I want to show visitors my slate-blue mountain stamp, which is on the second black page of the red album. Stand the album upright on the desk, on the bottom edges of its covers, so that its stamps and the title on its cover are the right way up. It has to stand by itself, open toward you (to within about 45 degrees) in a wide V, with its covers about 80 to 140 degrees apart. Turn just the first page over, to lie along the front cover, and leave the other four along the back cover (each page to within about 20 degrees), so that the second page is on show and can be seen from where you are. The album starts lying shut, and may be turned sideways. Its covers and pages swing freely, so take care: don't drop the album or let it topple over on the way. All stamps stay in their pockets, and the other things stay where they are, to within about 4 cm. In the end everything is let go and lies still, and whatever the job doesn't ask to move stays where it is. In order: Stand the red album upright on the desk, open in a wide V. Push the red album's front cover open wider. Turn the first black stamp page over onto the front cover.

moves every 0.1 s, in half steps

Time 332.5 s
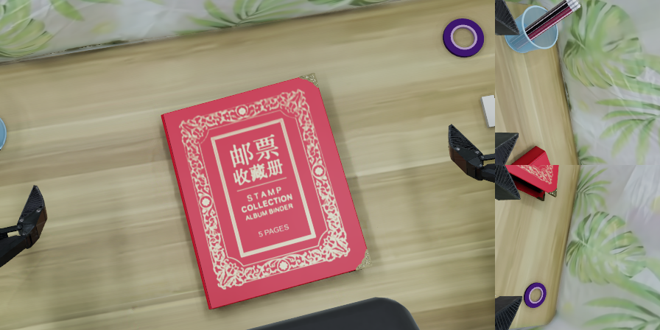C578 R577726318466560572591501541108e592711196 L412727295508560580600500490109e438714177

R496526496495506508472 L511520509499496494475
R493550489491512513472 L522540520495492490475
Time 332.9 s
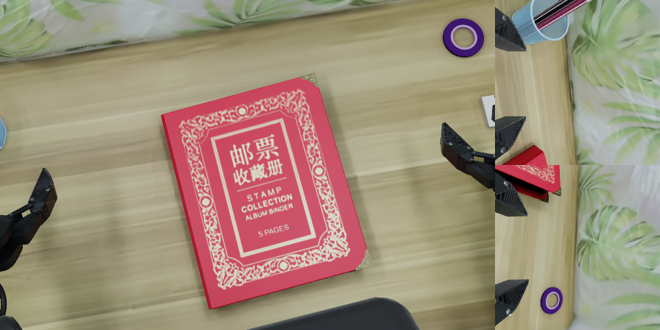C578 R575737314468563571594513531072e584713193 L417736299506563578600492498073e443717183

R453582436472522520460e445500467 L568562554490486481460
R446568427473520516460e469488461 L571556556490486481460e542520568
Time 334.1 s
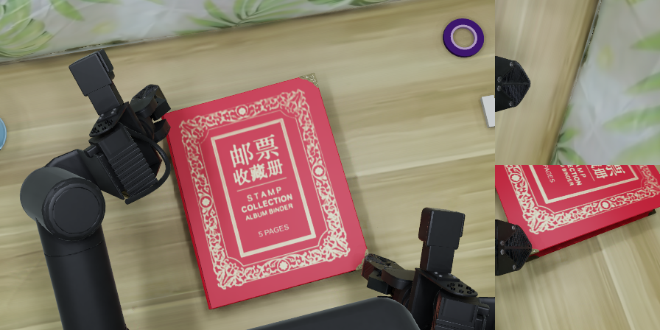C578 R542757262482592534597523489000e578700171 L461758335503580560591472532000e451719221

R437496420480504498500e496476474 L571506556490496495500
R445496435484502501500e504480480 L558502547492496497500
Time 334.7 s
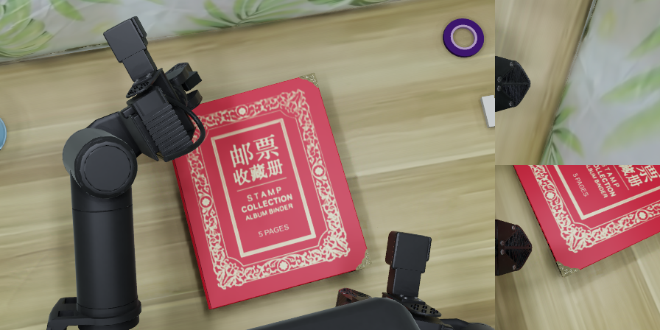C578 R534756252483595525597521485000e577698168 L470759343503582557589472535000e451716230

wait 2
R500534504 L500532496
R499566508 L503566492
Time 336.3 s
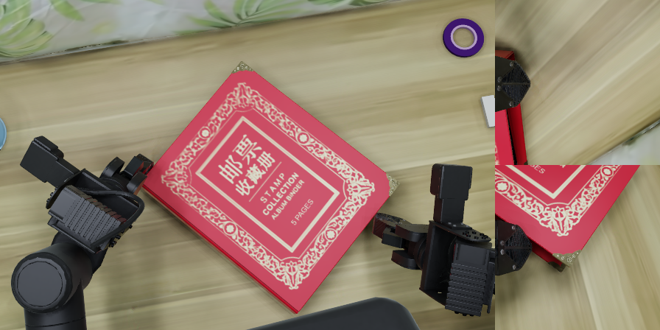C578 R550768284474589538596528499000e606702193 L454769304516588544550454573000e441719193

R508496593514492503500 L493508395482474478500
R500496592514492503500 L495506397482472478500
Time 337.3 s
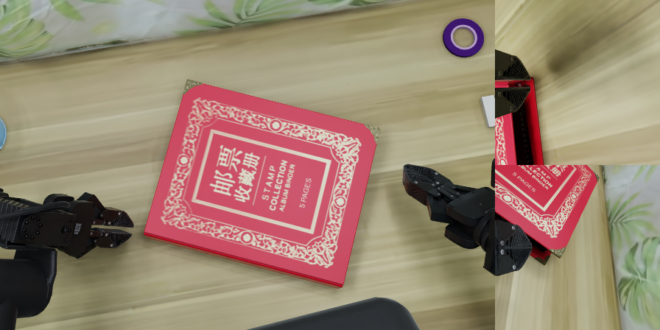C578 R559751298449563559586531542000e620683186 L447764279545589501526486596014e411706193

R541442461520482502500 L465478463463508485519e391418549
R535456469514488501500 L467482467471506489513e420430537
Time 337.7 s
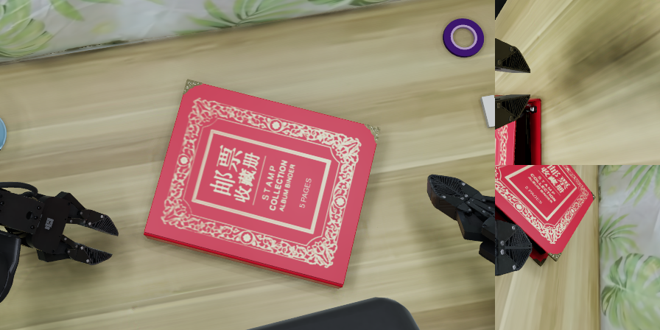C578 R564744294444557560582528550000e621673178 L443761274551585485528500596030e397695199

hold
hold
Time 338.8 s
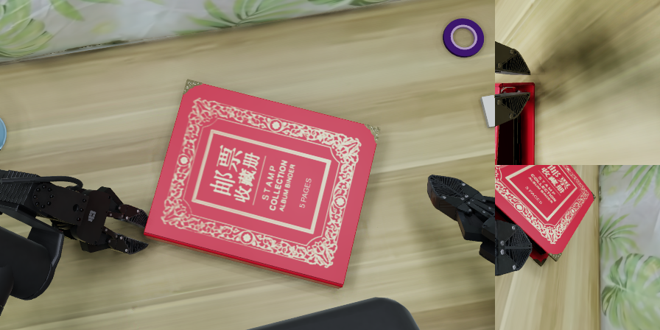C578 R564744293444557560582528550000e621673178 L455772277551585486526500596023e401699205

L516516495500500500492e493492507
L508508497500502500495
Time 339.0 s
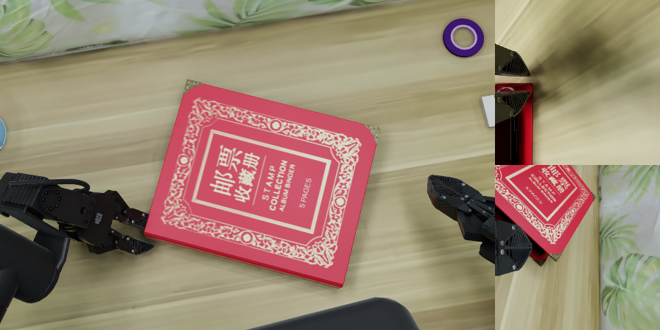C578 R564744293444557560582528550000e621673178 L456774277551585486526500596019e401699206

L504504498500500500481
L502500500500500500483
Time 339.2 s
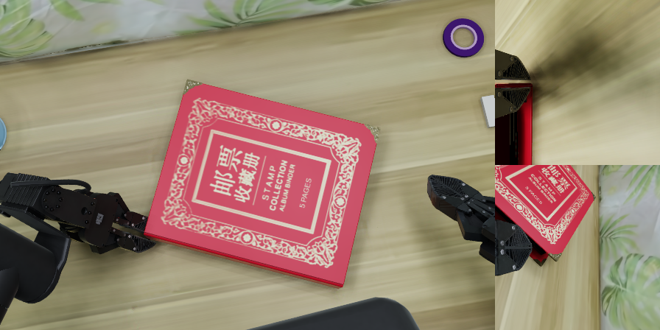C578 R564744293444557560582528550000e621673178 L457774277551585486526500596007e401699206

L502500500500500500490
hold
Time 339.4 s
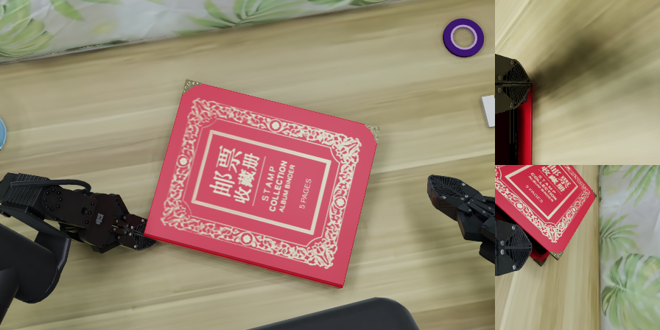C578 R564744293444557560582528550000e621673178 L457774277551585486526500596003e401699206

hold
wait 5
L491484513500506504498
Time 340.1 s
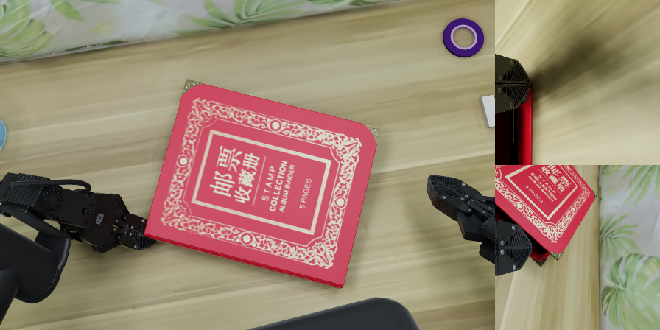C578 R564744293444557560582528550000e621673178 L456774277550585485527501596003e401699206

L480468522499510508498
L468442547505520516498
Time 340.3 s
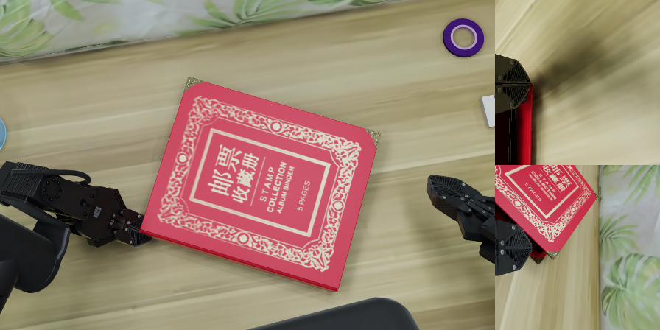C578 R564744293444557560582528550000e621673178 L454771279546587482532503595003e400698210

L460424565508526523498e477464576
L465414579512530523498e463434597
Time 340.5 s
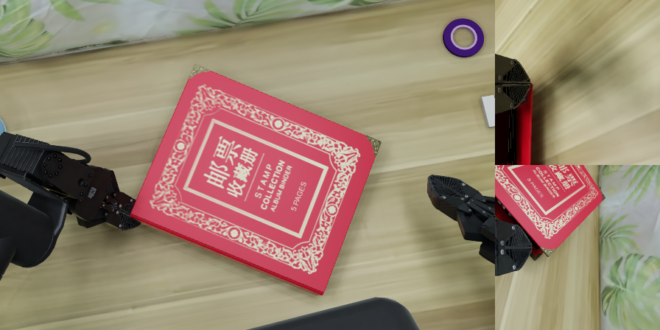C578 R564744293444557560582528550000e621673178 L451763285537591480541503591003e398694218

L469414580512532523498
L479414582516532525498
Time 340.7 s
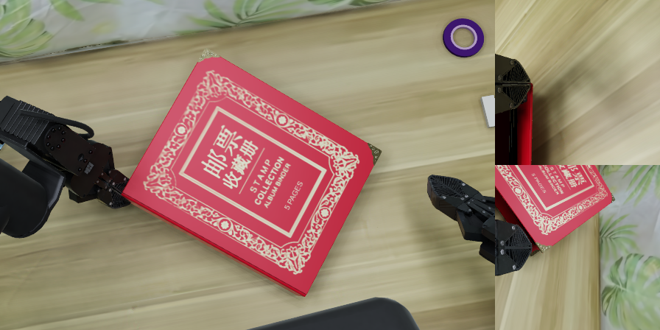C578 R564744293444557560582528550000e621673178 L448756293527594480550504586003e395686228

L485414583518534526498
L497412582520534524498
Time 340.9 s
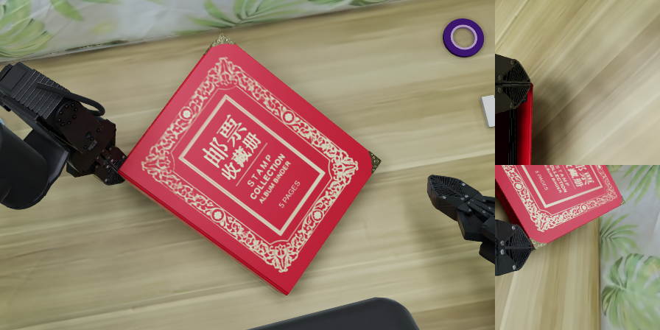C578 R564744293444557560582528550000e621673178 L448748300516597484560503580003e394678237

L503412581522534524498
L517414578524536524498
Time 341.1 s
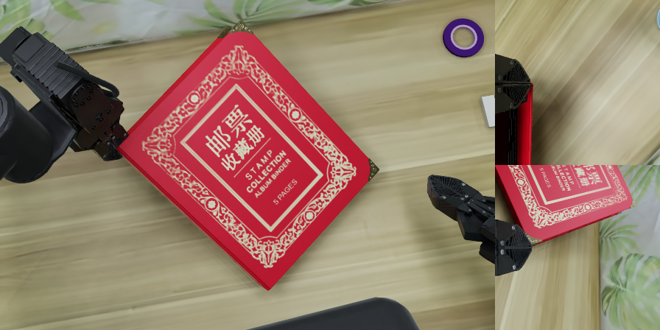C578 R564744293444557560582528550000e621673178 L449740308507599490569503572003e395670245

L526414574524538524498
L536414569526538522498
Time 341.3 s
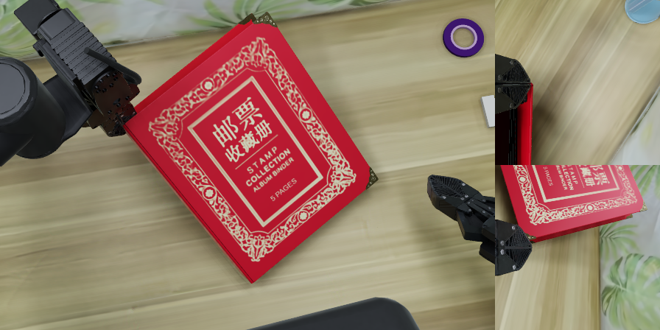C578 R564744293444557560582528550000e621673178 L452732315498600498578503562003e398663252

L542416566528538521498
L551420559531538517498
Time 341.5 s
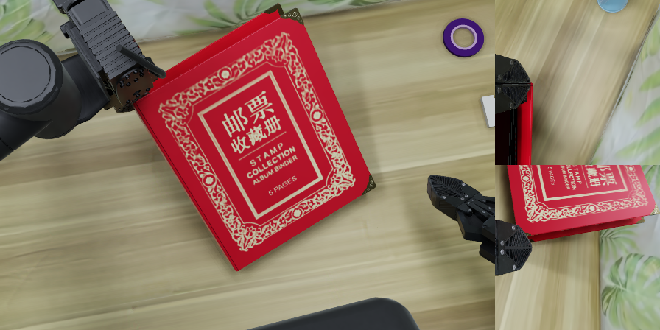C578 R564744293444557560582528550000e621673178 L457724321491599509586503551003e401657257

L556426551531536517498
L557430539531536515498e522442528
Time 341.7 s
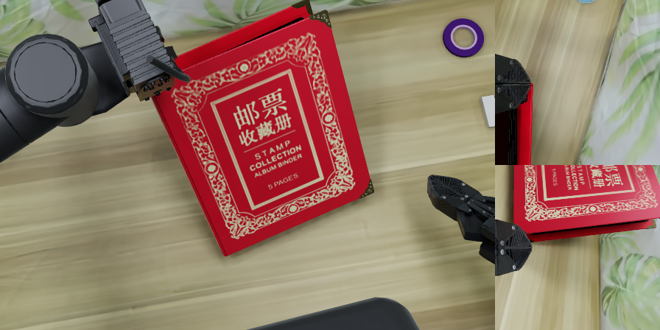C578 R564744293444557560582528550000e621673178 L463718326488597521592503540003e403653260

L558432531531538513498e514438519
L553438519533538511498
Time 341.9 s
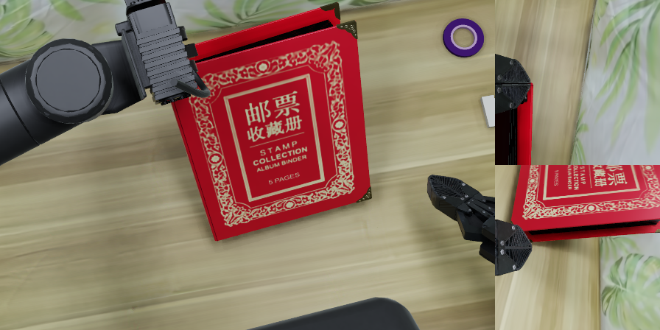C578 R564744293444557560582528550000e621673178 L469712329488593534596503527003e405648262

L551442510533536509498
R497490494504496500500 L544450500534536505498
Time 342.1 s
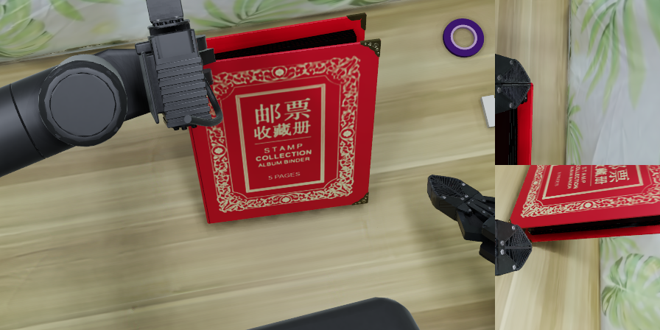C578 R564743293443557560581527551000e621673178 L474706330491588547599503515003e404645262

R493478485508494503500 L541454493534536503498e480462480
R490466477516490505500 L529462486532536501498e469466467
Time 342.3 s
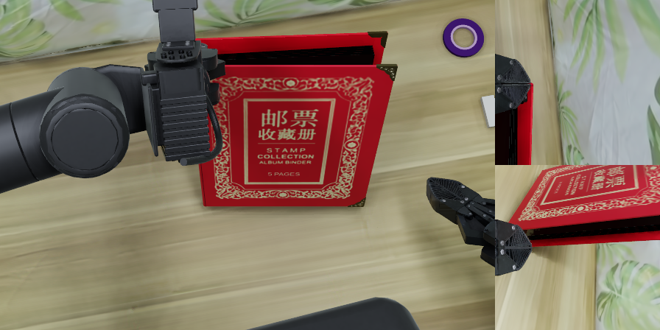C578 R563740292440553560579526555000e620671176 L479702329497582558600502502003e402643259

R487462469520486506500 L521466484532538499498
R483466468518486506500 L510476481529538494498
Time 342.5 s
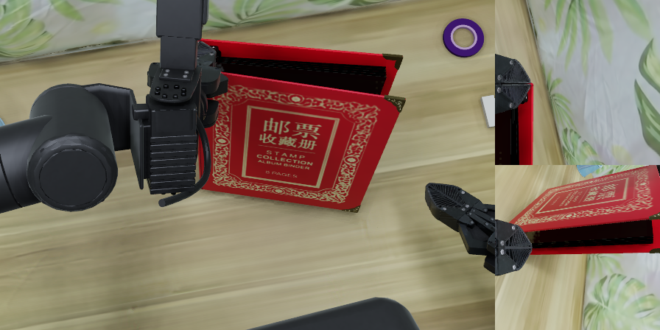C578 R561735289436547560575523562000e619668172 L481699328508574567599502487003e398642255

R482472472518486506500 L504482478525540494498
R480474480518486506500 L496488478521540494498
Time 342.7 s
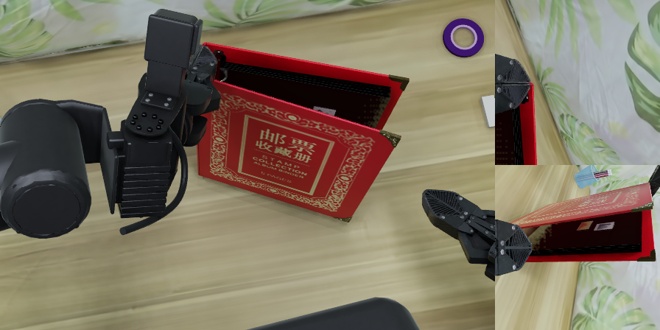C578 R558732286431542559571520568000e617667171 L483698326520568571596501471003e392643248

R479478484518486506500 L490492477519542492498
R475480490520486506500 L484496477517542491498
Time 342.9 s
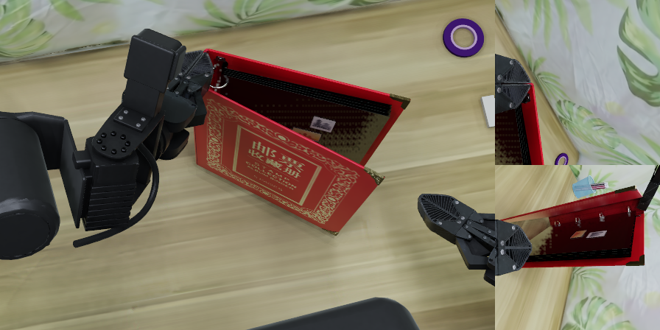C578 R556729285427537558566516573000e617668170 L482697323535562571590501456003e387644239

R472486494520486506500 L480500476515542493498
R470490501520486506500 L478502476512542495498
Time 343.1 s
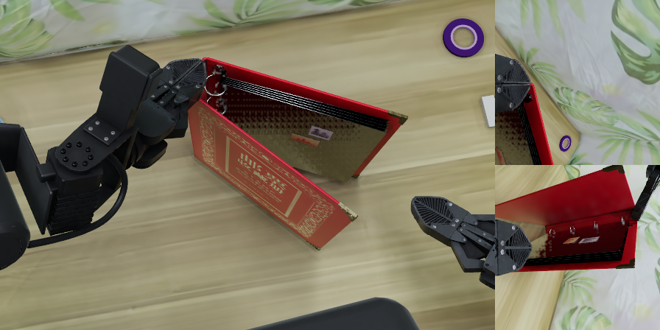C578 R553728284424531556562512578000e616670171 L481697321548557567581501441003e383645230

R467492505520486506500 L474504478510542495498
R463494511520484506500 L477504490504536496498
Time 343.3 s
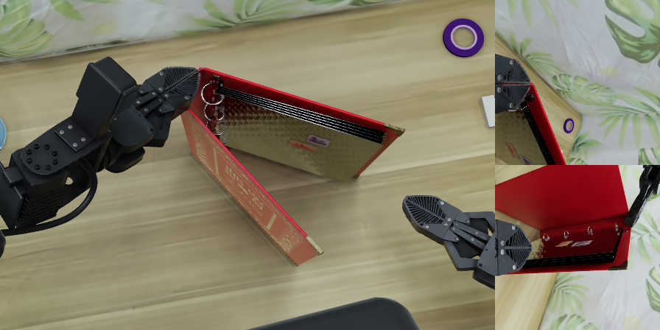C578 R549727285420526554557508581000e616674173 L480697318559554560570502429003e381646224

R461498515522484506500e489558529 L482504502498528498498
R469500515518488506500e488554525 L489502507500514498498
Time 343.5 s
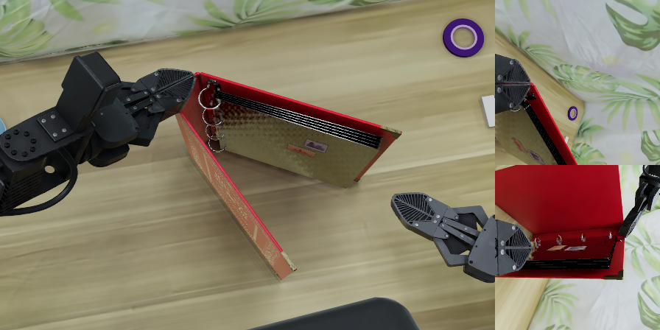C578 R545727286416521551552503585000e615679175 L479698318565554553563501422003e381646223

R477502516512492505500 L493502507500502496498
R487502511506496503500 L495502506
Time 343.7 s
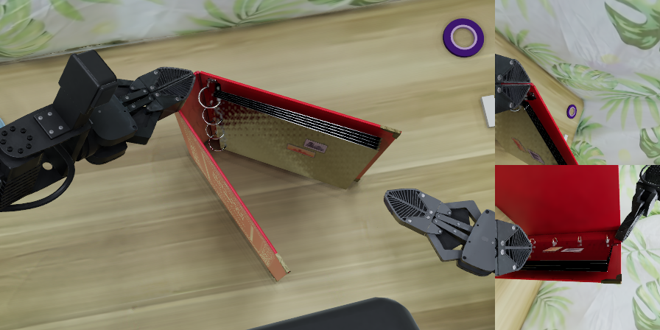C578 R544727287415518550550501586000e614682177 L479698318566553553562500422003e381646223

R495500506 L494500505
L494500503
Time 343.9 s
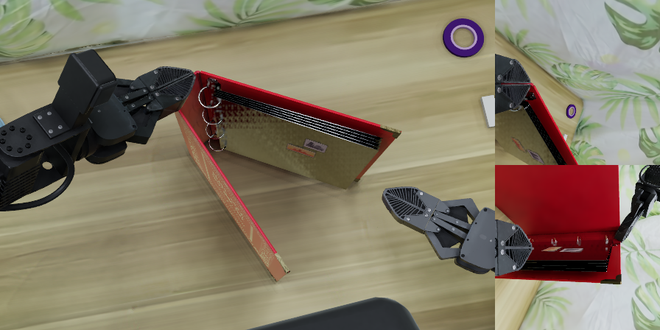C578 R543727287415518549550500586000e614683178 L479698318566553553562500422003e381646223

L494500503
L494500503
L496500504
L496500504
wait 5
R491500511
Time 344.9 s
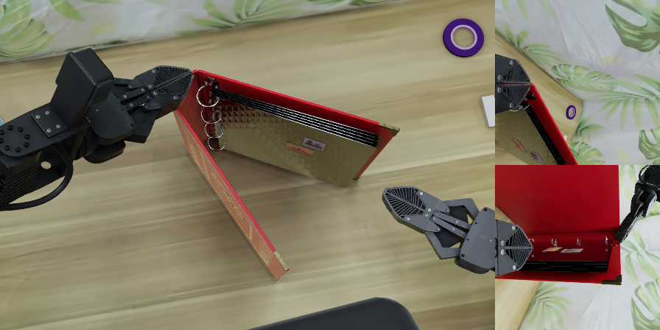C578 R543727288415518549550500586000e614683178 L478698319566553553563500422003e381646223

R482500525
R471498530
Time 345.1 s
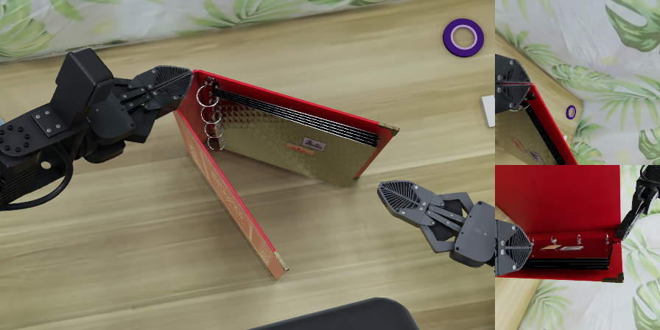C578 R541728290415518550550500586000e615685180 L478698319566553553563500422003e381646223

R464496527
R464496519
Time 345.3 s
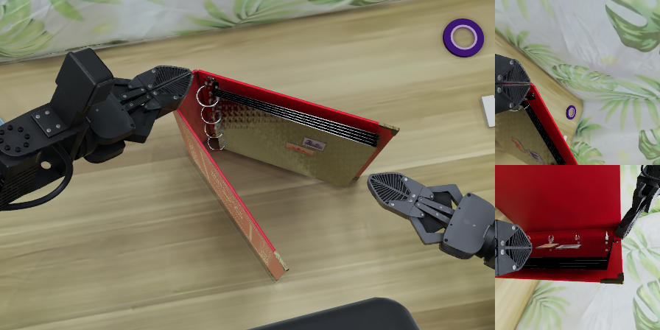C578 R538728293415518550550500586000e614687182 L478698319566553553563500422003e381646223

R467496513
R478498502
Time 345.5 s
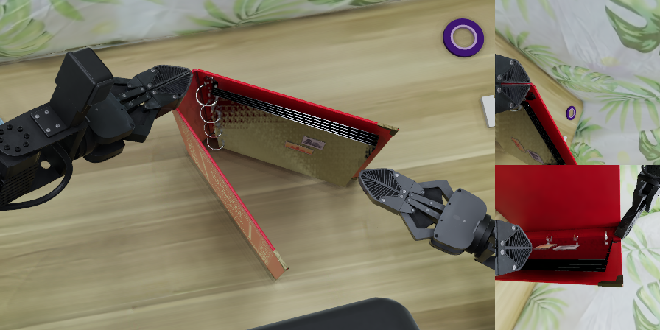C578 R535728294415518550550500586000e614689183 L478698319566553554563500422003e381646223

R486498495
R488498481 L506500495
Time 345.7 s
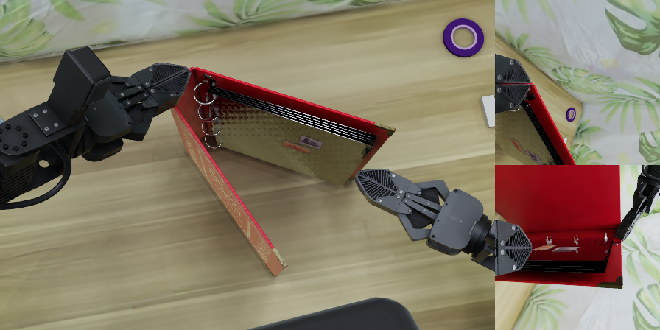C578 R534728293415518550550500586000e614689183 L477698319565553554564500423003e381646223

R483498468 L506500495
R476498456 L506500495
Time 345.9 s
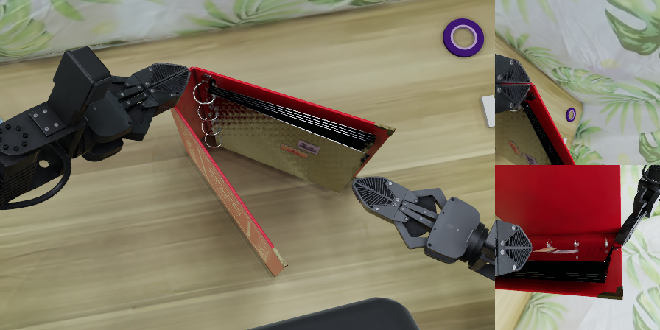C578 R533728290415518550550499586000e613687180 L477698320565553554564500423003e381646223

R470498449 L505500494
R470498451 L505500494
